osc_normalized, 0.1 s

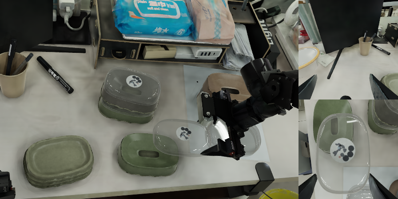R 322 -168 75, 10 50 -86, 99 -16 2, 82. L 244 328 142, 98 13 -13, 12 -99 -4, 88. Camera -105 192 772, 59 -27 -76, -17 -96 21

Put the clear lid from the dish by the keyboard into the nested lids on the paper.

[0.015, -0.088, 0.008, -0.001, -0.002, -0.008, -0.69, 0.000, 0.000, 0.000, 0.000, 0.000, 0.000, -1.00]
